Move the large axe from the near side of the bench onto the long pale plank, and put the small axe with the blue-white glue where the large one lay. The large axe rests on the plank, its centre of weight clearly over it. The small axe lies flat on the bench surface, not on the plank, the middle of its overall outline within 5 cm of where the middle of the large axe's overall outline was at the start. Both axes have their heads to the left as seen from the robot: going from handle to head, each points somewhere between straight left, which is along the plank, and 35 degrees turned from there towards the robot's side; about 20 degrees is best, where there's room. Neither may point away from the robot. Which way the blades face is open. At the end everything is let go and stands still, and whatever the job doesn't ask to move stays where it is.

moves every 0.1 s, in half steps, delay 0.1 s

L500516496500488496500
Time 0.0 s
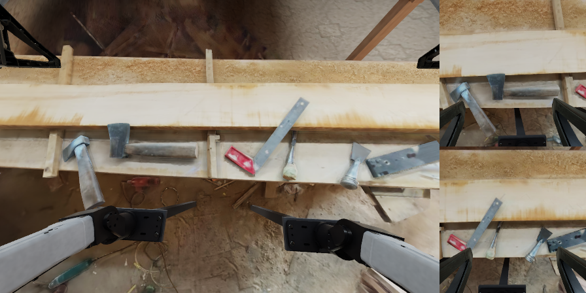C571 R583538294503588548600499496098 L422540299502589545600500496098

L499534492499476494500
L498558484499454488500
L498568476501438486500
L497582472500422482495
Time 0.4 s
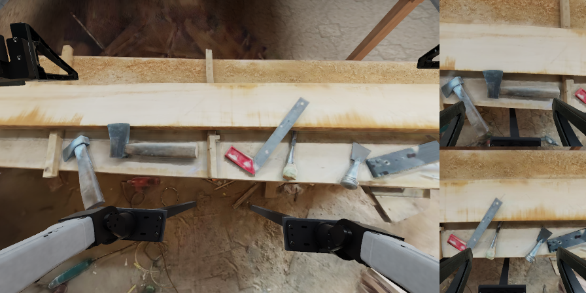C571 R583538294503588548600499496098 L423551298500591542599495511098

L493590473500412480495
L491596471500406478495
L491596471500402478500
L491596473500402478500
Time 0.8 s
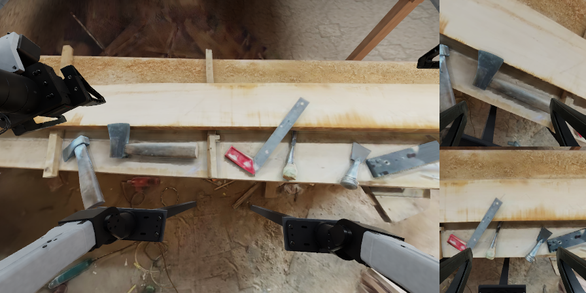C571 R583538294503588548600499496098 L424569293492593536585488550092

L490594477500402480500
L490596477500400480494
L492596477502400480494
L492596479500404480500
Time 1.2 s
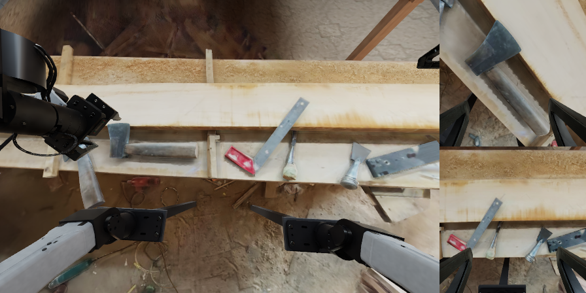C571 R583538294503588548600499496098 L423587289487595528552482584087

L494596481498408482500
L495578486499422486500
L495560488501436488500
L495530494503458494500
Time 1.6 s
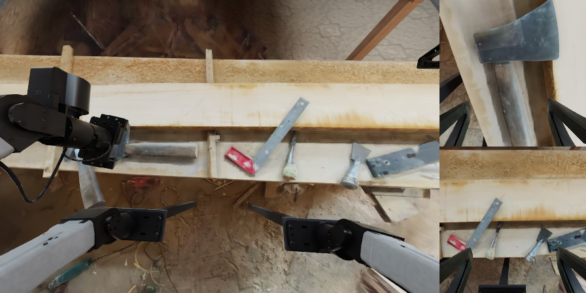C571 R583538294503588548600499496098 L423602286486597520515482597087

L496512498504474498500
L494500503504486500500
L494498505502490502500
L496498504502494502500
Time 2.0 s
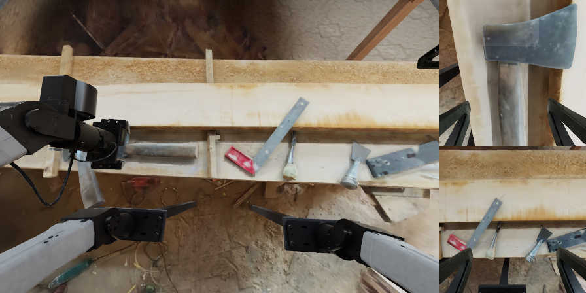C571 R583538294503588548600499496098 L423603285486597519505482598087

L496498504
L494498505
L494498505
L494498505
L496498504
L496498504
L494498503
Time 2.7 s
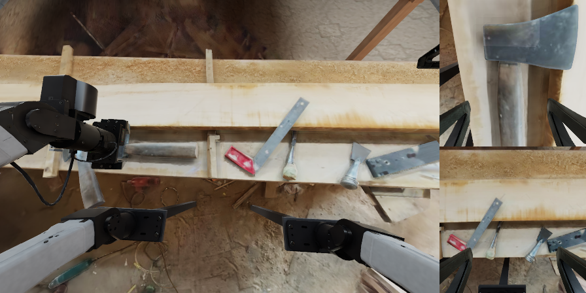C571 R583538294503588548600499496098 L423603285486597519504481598087

L494498503
L496498502
L496498502
L496498502
L494498503
L494498503
L496498502
L496498502
L496498502
L494498503
L494498503
L496498502
L496498502
L498514500
L498528498
L497542494
L498548496
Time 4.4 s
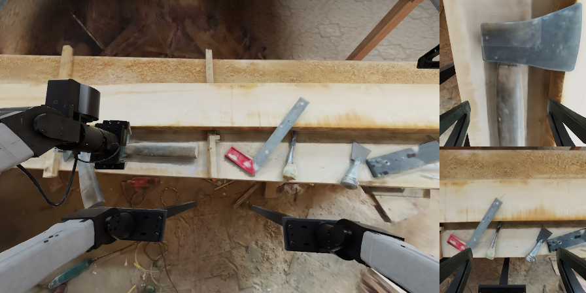C571 R583538294503588548600499496098 L423608286486597520504480598087

L496548500
L494548503
L492544505
L491540507
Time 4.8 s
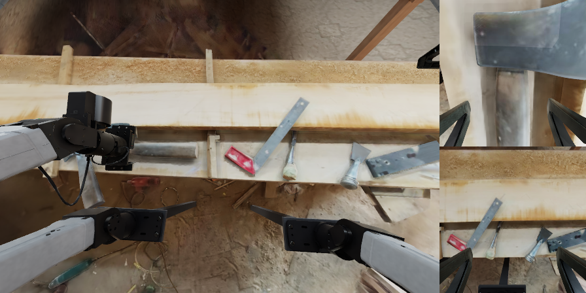C571 R583538294503588548600499496098 L423616287486597520504480598087

L490532505
L490526503
L490514501498500502460
L492506499498502502460
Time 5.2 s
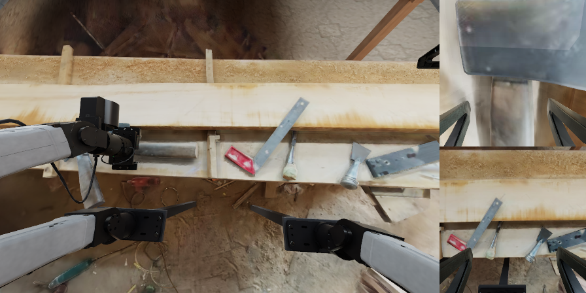C571 R583538294503588548600499496098 L423620288486597520503481598065

L494502501498502502460
L494502497498500502475
L493502495496500502482
L493502493496500502482
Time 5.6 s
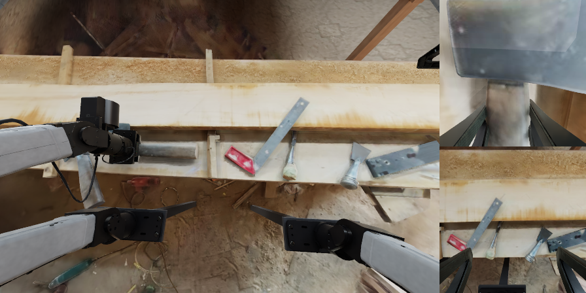C571 R583538294503588548600499496098 L423620289486597521504479598041

L493502495496500502482
L493502495
L493502495
L493502495
L493502495
L494502497
L494502497
L494502497
L494502497
L494482501
L495462507
L496426524500498502490
L496388561510496503490
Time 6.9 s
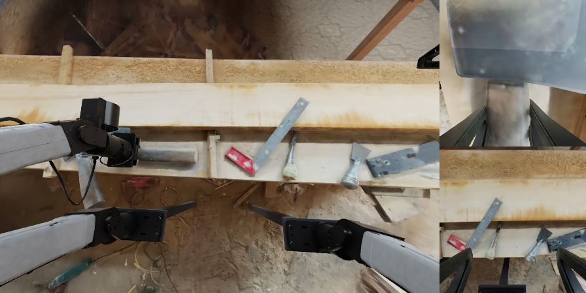C571 R583538294503588548600499496098 L424619279488599502504498600041

L494356617517486504490
L494338655521478508490
L497358667513470509490
L502382657505466508490
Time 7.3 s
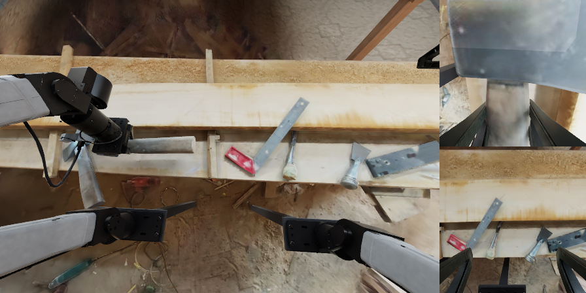C571 R583538294503588548600499496098 L424602295489599493495507600041

L508418652499466508490
L512438656501466508490
L516458655503466508490
L521470645501466506490
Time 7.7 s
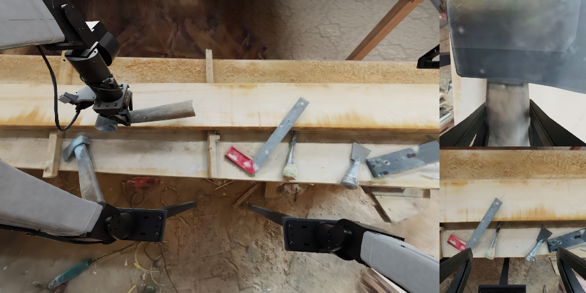C571 R583538294503588548600499496098 L425600316490596475480523595041

L520488615509474507490
L519500590517482506490
L516494557519490506490
L512484541521494506490
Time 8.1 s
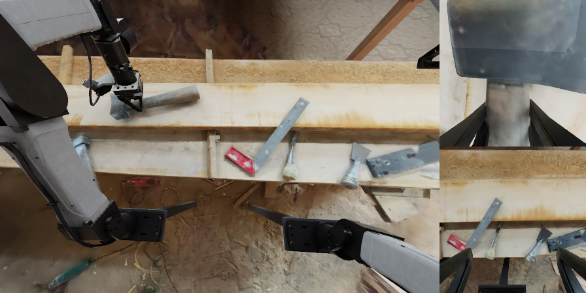C571 R583538294503588548600499496098 L427608325492595470474527593041

L509474533523494508490
L507476529521496508490
L506484523519496508490
L508490519519496508490
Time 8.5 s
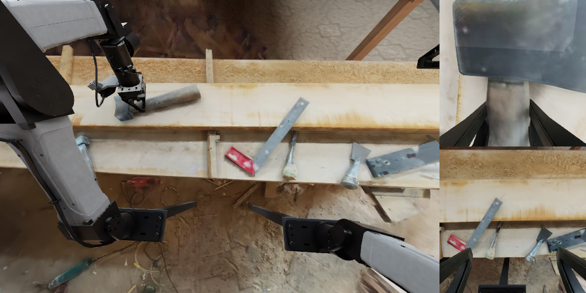C571 R583538294503588548600499496098 L427609325492595471473526593041

L506490519517496506490
L506490519515498507490
L508490519515498507490
L506488519515498507490
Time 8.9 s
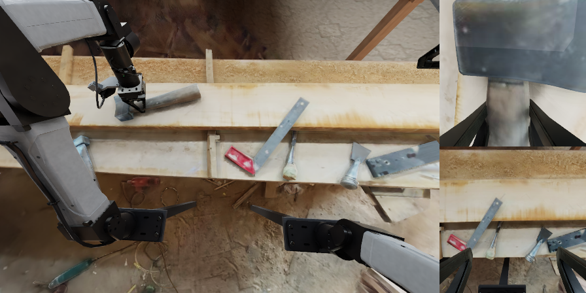C571 R583538294503588548600499496098 L427609325492596473473524593041

L506488519513498507490
L506488519513498507490
L506488521513498507490
L506488521513498507490
L508482521513498507514
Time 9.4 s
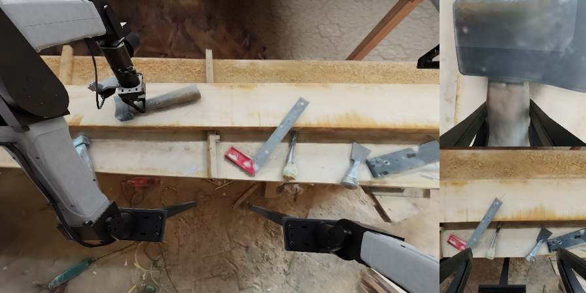C571 R583538294503588548600499496098 L427609325491596473473524593042

L506476521513498507510
L506470523513498505529
L507466527512496503521
L511450533514496503520
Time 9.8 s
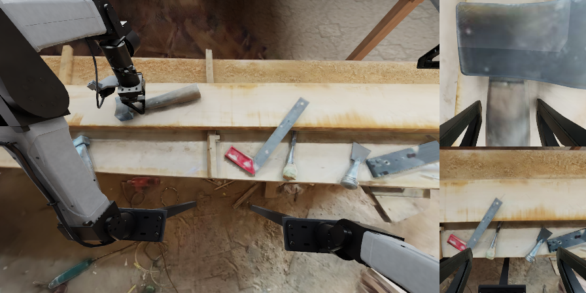C571 R583538294503588548600499496098 L427608327490596475473522594071

L515438529510496501511
L513418525510502501505
L510404523510506501500
L477424494512526499500
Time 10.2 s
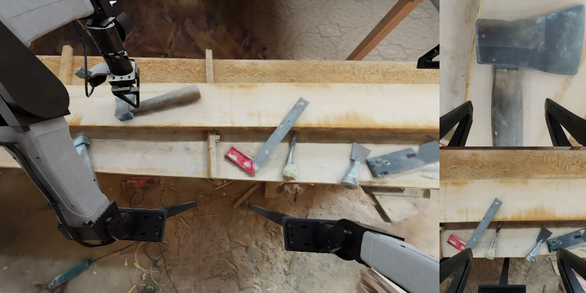C571 R583538294503588548600499496098 L426594328489597476474520594081

L444450468516544498500
L421464436512560497500
L402454424514566497500
L400460424516570496500
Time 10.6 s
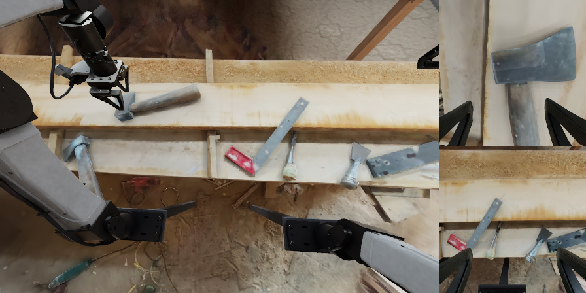C571 R583538294503588548600499496098 L415592320487598483494517598081

L403472421512574499500
L407486421510576499494
L410494423510578499494
L412502425510580499494
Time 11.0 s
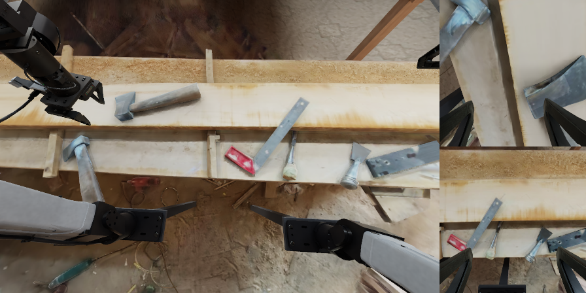C571 R583538294503588548600499496098 L397592306486599493525510596076

L416508426510582497500
L423518432510584495500
L427526435512584495500
L434532442512582495500
